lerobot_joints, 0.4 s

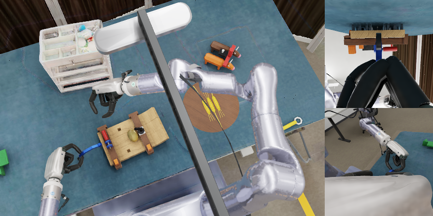R joints 68 -90 65 -85 69 40 242, 381 115 244, -60 66 -45, 79 56 -25, 24, tips -13 98 111, -31 115 141, -31 74 86, -43 74 67, -58 71 57. L joints -28 -88 14 -82 73 73 -32, 329 224 74, 10 -96 -26, 100 9 2, 8, tips 17 99 109, 43 104 136, 34 77 77, 47 83 63, 62 81 51. Camera -24 59 1262, 33 -12 -94, -35 -94 0
{"right_j1.pos": 67.9, "right_j2.pos": -90.0, "right_j3.pos": 65.2, "right_j4.pos": -84.5, "right_j5.pos": 68.6, "right_j6.pos": 40.0, "right_j7.pos": 241.9, "right_grip.pos": 25, "right_thumb_x.pos": -12.7, "right_thumb_y.pos": 97.8, "right_thumb_z.pos": 111.1, "right_index_x.pos": -31.4, "right_index_y.pos": 114.7, "right_index_z.pos": 140.8, "right_middle_x.pos": -31.2, "right_middle_y.pos": 74.1, "right_middle_z.pos": 86.2, "right_ring_x.pos": -42.6, "right_ring_y.pos": 74.2, "right_ring_z.pos": 67.1, "right_little_x.pos": -58.4, "right_little_y.pos": 71.2, "right_little_z.pos": 57.1, "left_j1.pos": -28.5, "left_j2.pos": -87.8, "left_j3.pos": 13.9, "left_j4.pos": -81.6, "left_j5.pos": 72.5, "left_j6.pos": 73.3, "left_j7.pos": -32.5, "left_grip.pos": 8, "left_thumb_x.pos": 16.5, "left_thumb_y.pos": 98.9, "left_thumb_z.pos": 108.5, "left_index_x.pos": 42.5, "left_index_y.pos": 104.2, "left_index_z.pos": 136.4, "left_middle_x.pos": 33.7, "left_middle_y.pos": 76.9, "left_middle_z.pos": 77.0, "left_ring_x.pos": 46.7, "left_ring_y.pos": 83.5, "left_ring_z.pos": 62.6, "left_little_x.pos": 61.6, "left_little_y.pos": 80.7, "left_little_z.pos": 51.3}

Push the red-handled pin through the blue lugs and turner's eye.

{"right_j1.pos": 69.9, "right_j2.pos": -90.9, "right_j3.pos": 61.4, "right_j4.pos": -82.6, "right_j5.pos": 66.4, "right_j6.pos": 33.9, "right_j7.pos": 227.9, "right_grip.pos": 31, "right_thumb_x.pos": -12.5, "right_thumb_y.pos": 98.1, "right_thumb_z.pos": 110.3, "right_index_x.pos": -31.4, "right_index_y.pos": 114.6, "right_index_z.pos": 140.8, "right_middle_x.pos": -31.2, "right_middle_y.pos": 74.1, "right_middle_z.pos": 86.0, "right_ring_x.pos": -42.6, "right_ring_y.pos": 74.2, "right_ring_z.pos": 67.1, "right_little_x.pos": -58.4, "right_little_y.pos": 71.2, "right_little_z.pos": 57.1, "left_j1.pos": -28.5, "left_j2.pos": -87.8, "left_j3.pos": 13.9, "left_j4.pos": -81.6, "left_j5.pos": 72.5, "left_j6.pos": 73.3, "left_j7.pos": -32.5, "left_grip.pos": 0, "left_thumb_x.pos": 16.6, "left_thumb_y.pos": 98.9, "left_thumb_z.pos": 108.6, "left_index_x.pos": 42.6, "left_index_y.pos": 104.5, "left_index_z.pos": 136.6, "left_middle_x.pos": 33.7, "left_middle_y.pos": 76.9, "left_middle_z.pos": 77.0, "left_ring_x.pos": 46.7, "left_ring_y.pos": 83.5, "left_ring_z.pos": 62.6, "left_little_x.pos": 61.6, "left_little_y.pos": 80.7, "left_little_z.pos": 51.3}
